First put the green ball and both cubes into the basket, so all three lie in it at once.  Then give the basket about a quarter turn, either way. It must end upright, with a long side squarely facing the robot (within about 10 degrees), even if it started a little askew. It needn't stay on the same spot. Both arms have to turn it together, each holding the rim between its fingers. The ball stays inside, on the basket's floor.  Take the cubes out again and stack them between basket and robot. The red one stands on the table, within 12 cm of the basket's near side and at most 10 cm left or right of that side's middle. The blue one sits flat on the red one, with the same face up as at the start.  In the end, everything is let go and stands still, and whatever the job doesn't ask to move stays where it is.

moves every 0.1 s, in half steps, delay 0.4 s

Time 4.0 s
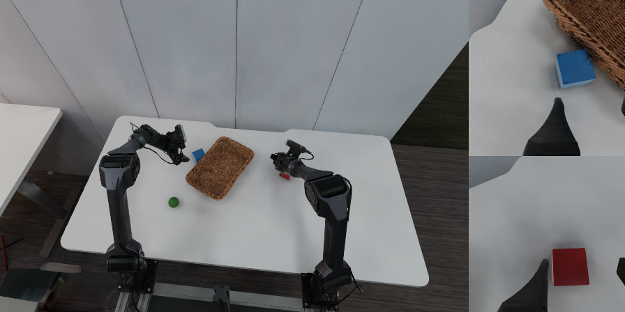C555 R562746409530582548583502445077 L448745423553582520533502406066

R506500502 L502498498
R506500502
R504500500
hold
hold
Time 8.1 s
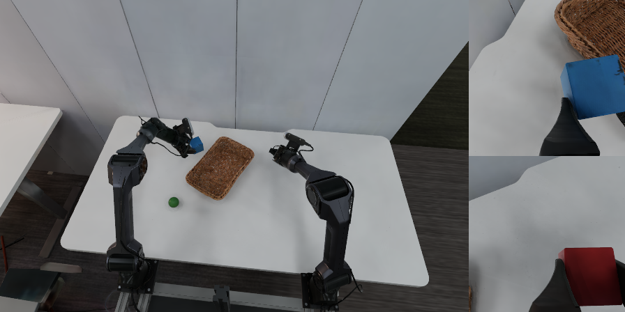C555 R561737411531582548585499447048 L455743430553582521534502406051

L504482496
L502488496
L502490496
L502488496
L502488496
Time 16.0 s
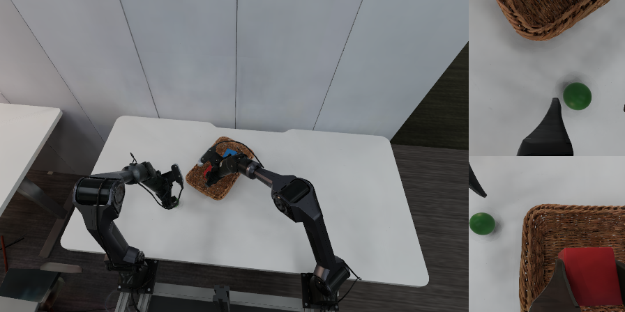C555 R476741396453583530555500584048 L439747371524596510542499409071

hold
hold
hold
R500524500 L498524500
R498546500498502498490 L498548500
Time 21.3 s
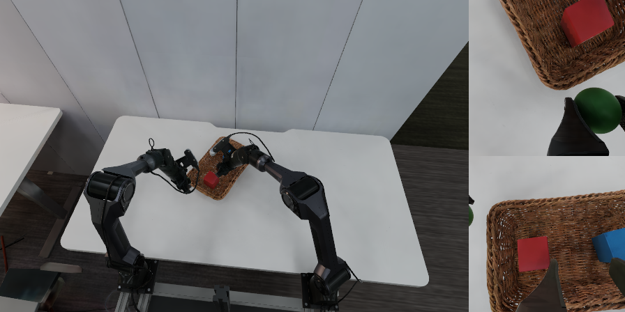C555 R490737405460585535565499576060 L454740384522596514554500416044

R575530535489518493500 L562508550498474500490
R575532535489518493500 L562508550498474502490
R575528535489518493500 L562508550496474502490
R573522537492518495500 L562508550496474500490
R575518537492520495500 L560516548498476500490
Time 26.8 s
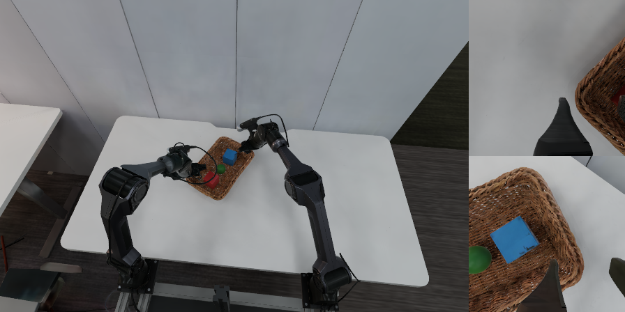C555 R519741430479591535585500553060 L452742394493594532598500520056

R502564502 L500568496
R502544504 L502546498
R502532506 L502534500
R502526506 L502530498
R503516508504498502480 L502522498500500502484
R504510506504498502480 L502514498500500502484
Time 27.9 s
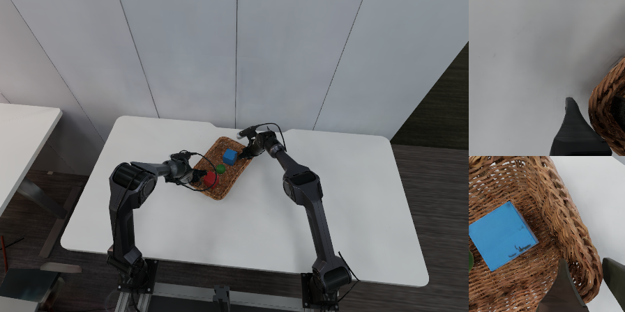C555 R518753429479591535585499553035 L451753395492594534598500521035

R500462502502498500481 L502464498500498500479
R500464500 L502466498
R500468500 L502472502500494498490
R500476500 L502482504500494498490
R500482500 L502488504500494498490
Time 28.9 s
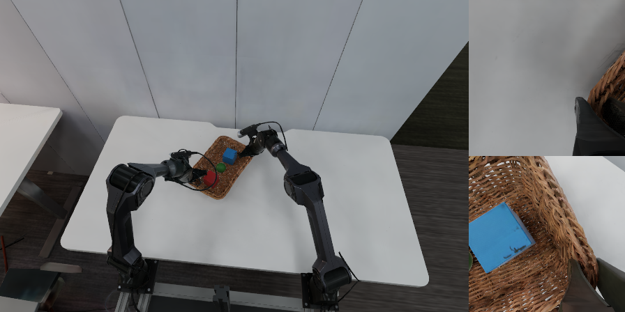C555 R519751430479591535585500552020 L452750394493594534598501517021

R496496498 L502500500500494498490
R496498496
R496498498
R496500496
R494500496
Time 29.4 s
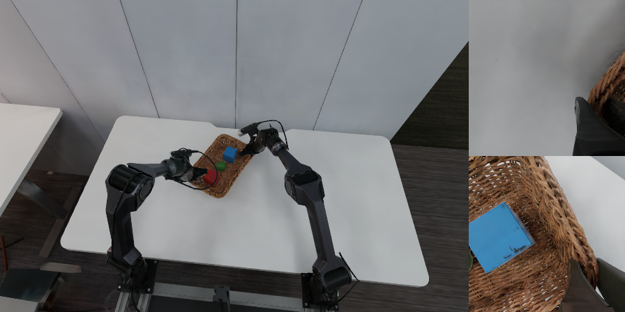C555 R520749430479591536585499552020 L452749395493594534598501517021

R494502496
R496502496
R496502496
R496502496
R496502496
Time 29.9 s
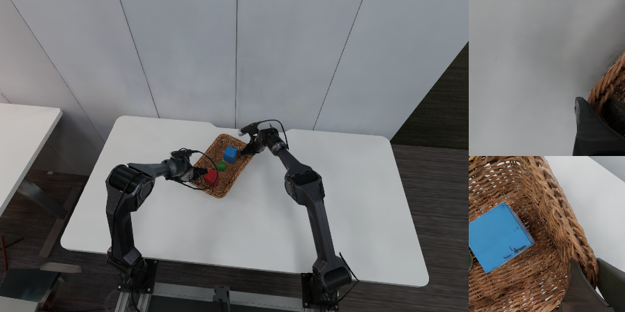C555 R520748430479591536585499553020 L453749394493594534598500518021

R501496490500506502490 L496504506500504500490
R509492483502512502490 L495506510498510500490
R519494464500524502490 L492510523498524500490
R528496450500534504490 L488516533496536502490
R531498437500544504490 L491516543496544502490
R533498433502546504490 L493514547498548502490
R529494432502548504490 L500512548498550502490
R525492432504548504490 L504512552500550500490
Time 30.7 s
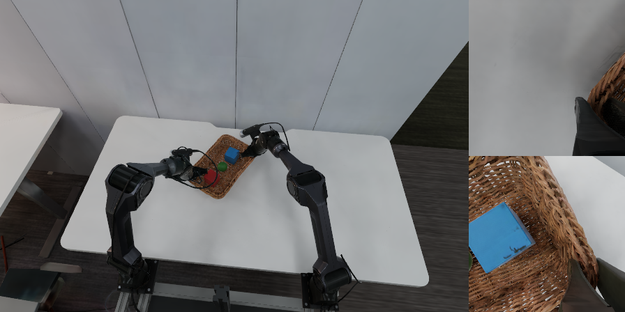C555 R522748426482591538589499545020 L453749396495594534599501511021

R521492432504548506490 L512512551500550500490
R517494433504548506490 L514510551500550500490
R511496435504548506490 L520510551500550500490
R507496435504548506490 L522508553502552502490
R503494436504550506490 L530506554504552502490
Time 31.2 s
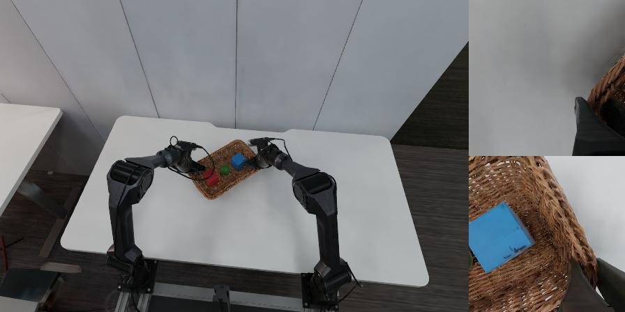C555 R530749410496592540599498513020 L454750405506595531598501479021

R501494436504550506490 L534504554504554502490
R495502438504550506490 L540510553506554500490
R493510438504550506490 L542518551506554500490
R492528444502544504490 L541526543506548500490
R492542450500538504490 L539528537506544500490
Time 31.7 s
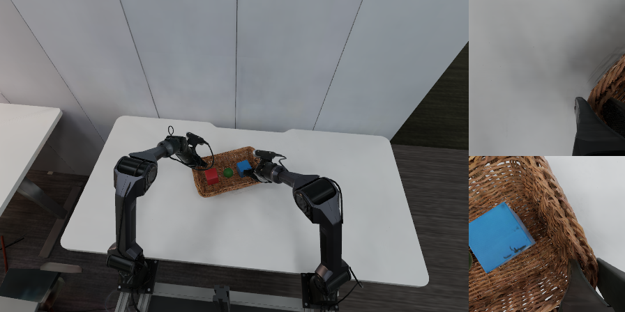C555 R532749394511592539598497480020 L459751414517595525586499448021

R495542466500530504490 L530528530508534501490
R498540478500522502490 L524526524508526501490
R501530490498512500531 L517522515508518499530
R504524496498508500531 L513518509506512500530
R506520500498502500524 L510514505506510500524
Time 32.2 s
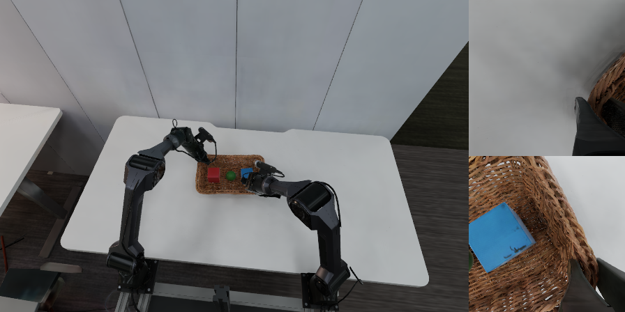C555 R531751382522591536588498452020 L466753422524595518567497425021

R512516503498504500505 L506508504508516503505
R509486509498498500500 L506468500510520503500
R505456516498492502500 L506430500510522503500
R500450528496480502500 L516420479510538503500
R497458538492472503500 L523426458510554503500
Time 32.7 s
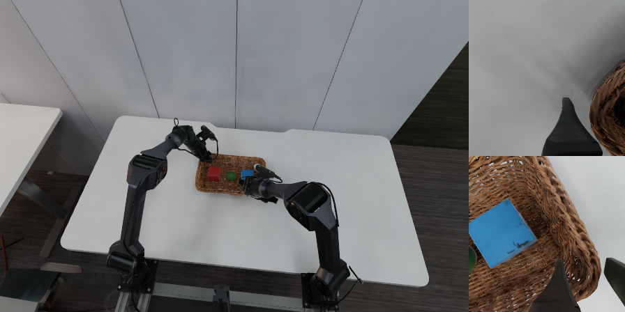C555 R528753379522591535584500446048 L468754425527595519566496425049

R497486540488466499500 L530464440510566503528
R499506540484464497500 L533496431508572503528
R497514540484462497500 L535514429508574501516
R497518540484462497500 L539516427508576501500
R497518540484464497514 L541514429508572501500
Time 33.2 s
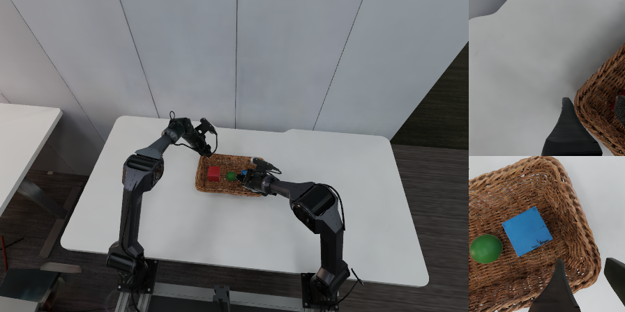C555 R525744383515592537591502458048 L470741424531593520560498420055

R501514536486468499514 L537510435508568501500
R504514532488474499508 L534510441508560501500
R510516521492486499500 L523510456506548502500
R510514521494490498500 L521512460506542502500
R512512521494492498500 L519514462506540502500
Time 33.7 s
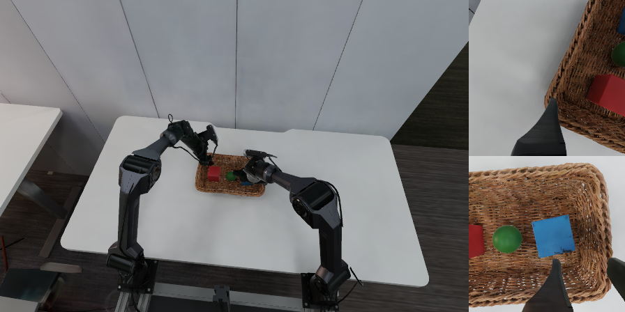C555 R521742390505595532599500484058 L475740414538592511532499405077

R512510523494490498500 L519514460506542502500
R512510523494490498500 L519514460504542500500
R512510521496492498500 L519512460504540500500
R512512523496492498500 L519514460504540500500
R514514521496494500500 L517514463506538502500
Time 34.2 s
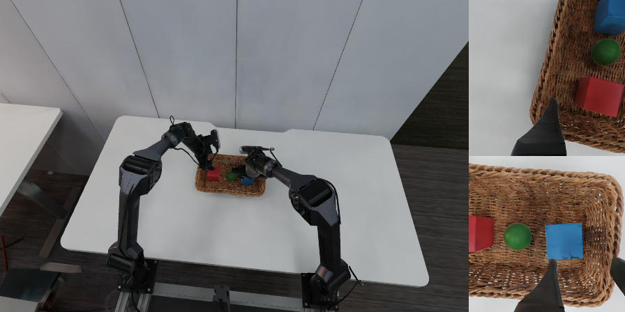C555 R519741393501596529600500498062 L477740409541591506516499401077

R515516517 L514514467506534502500
R517518513 L512512473504530502500
R517520511 L510512477504526502500
R517520513 L510510477506526502500
R519520513 L511510481506524502500
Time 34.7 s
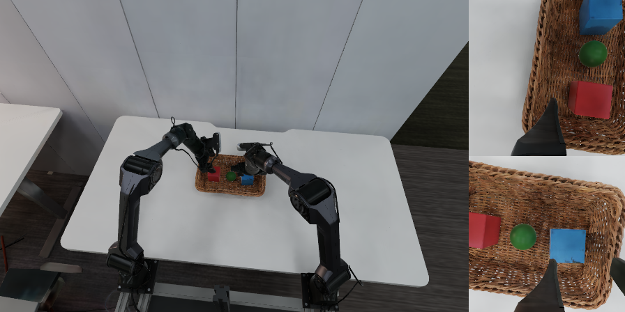C555 R517739395498596527600500506062 L479740406542591502507499400077

R519520513 L509510483506522502500
R515516509 L503506490506518500500
R507510508 L500504496506514500500
R500504504 L500502500504508500500
R498500504
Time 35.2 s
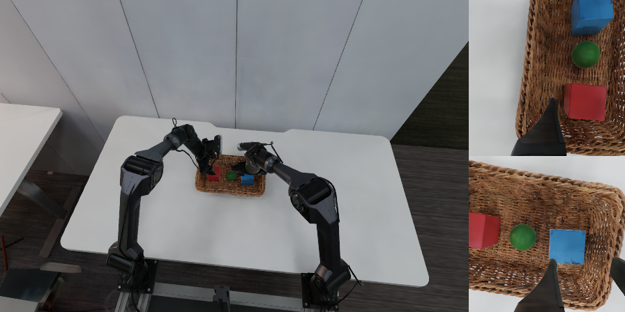C555 R518740395498596526600500506062 L480741404542591499501498400077

hold
hold
hold
hold
hold
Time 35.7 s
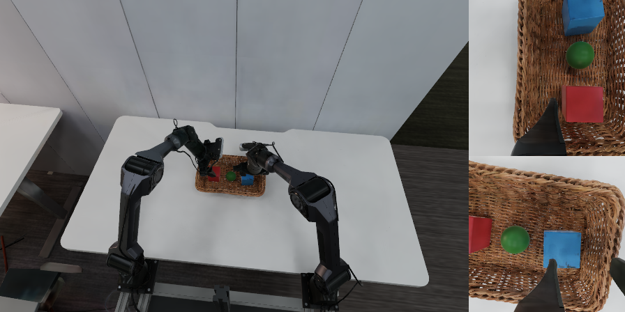C555 R520742396499597525600500505062 L480742402542591498495500400077

hold
L498528498498502500500
L494558496496504502500
L494574494496508502500
L490582495496506502500
L490568495496506502500
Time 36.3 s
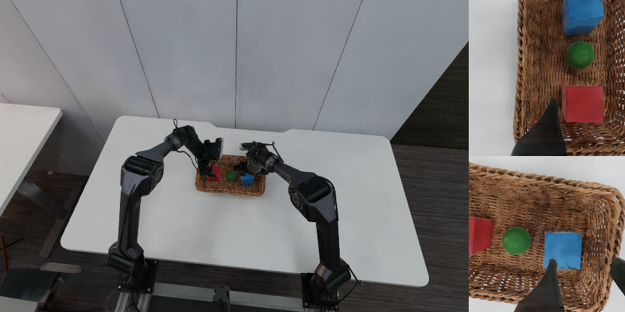C555 R520741396499597526600500505062 L480742402542591498494500400077

L492552499
L494530500500502500481
L496512502502500500481
L494504502502500500460
L494502502500498500460
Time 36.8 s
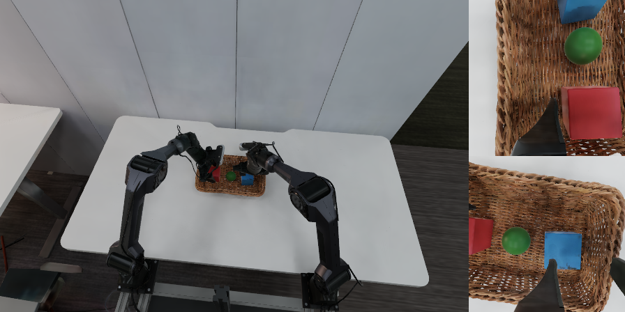C555 R520741396499597526600500505062 L480753401541591494489498401077

L494500502500498500460
L494500502500498500460
R494502502 L496478500500498500460
R486506505498502498500 L498456498502498500490
R482504507 L499440488
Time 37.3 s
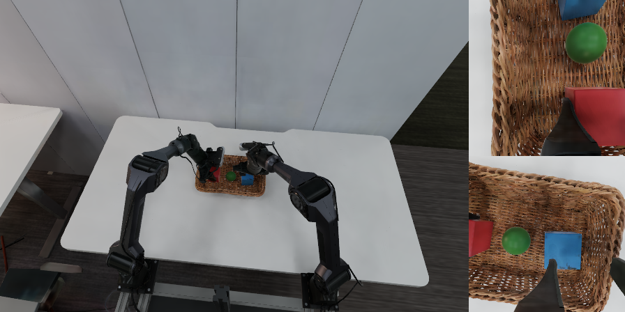C555 R520741396499597526600500505062 L480755401541591494488499401050

R486504503 L500438476
R488502497 L500450468
R492502495 L502468470
R492500495 L502476470
R494500494 L502480470
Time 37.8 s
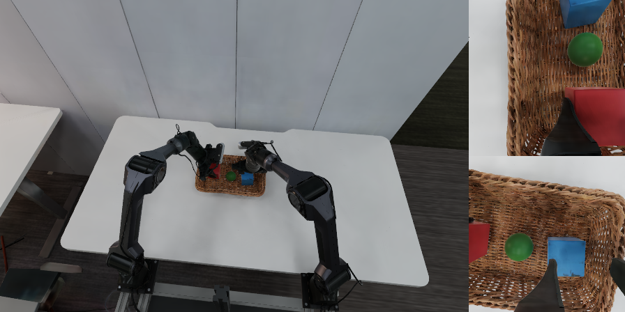C555 R518742399499596526600500505062 L481748402542591498489503401050

R493500492 L502482472
R493500492 L502484474
R493500492498502498500 L502486478
R493500492 L500488478
R493500492 L500488478494500502490
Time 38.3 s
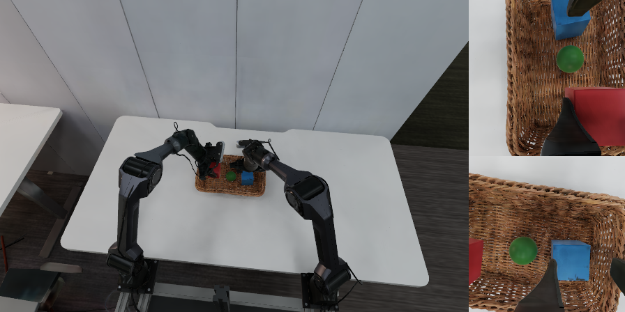C555 R517742400499596526600500505062 L481742399542591498489503401050

R493500492 L500488478
R497500490 L499492482
R499502490 L497496486
R499502490 L497500490
R499502490 L497500490
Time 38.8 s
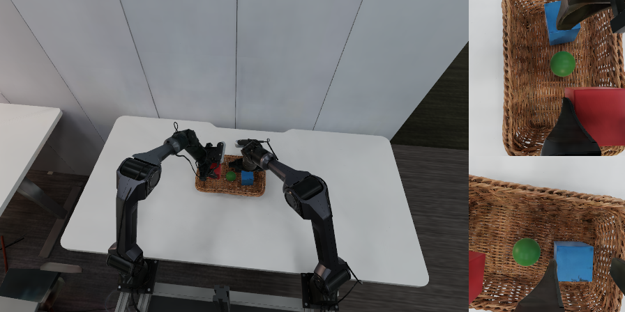C555 R515742401499596527600500504062 L482739396542591498490503401050

R499500492 L497500492
R500500496 L498500494
hold
hold
hold
